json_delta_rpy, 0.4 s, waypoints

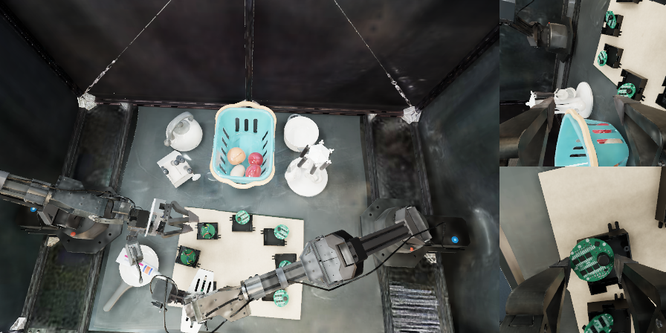R -208 113 38, 4 20 -98, 98 -21 0, 41. L -31 123 197, -9 -94 -34, -23 35 -91, 57. Camera -149 -20 959, 34 1 -94, 4 -100 1

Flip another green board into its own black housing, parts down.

{"right": {"position": {"x": 14.1, "y": -9.7, "z": 51.3}, "rotation": {"roll": 10.7, "pitch": 7.8, "yaw": 4.0}, "grip": 0.47}, "left": {"position": {"x": 0.2, "y": 0.0, "z": -0.2}, "grip": 0.90}}
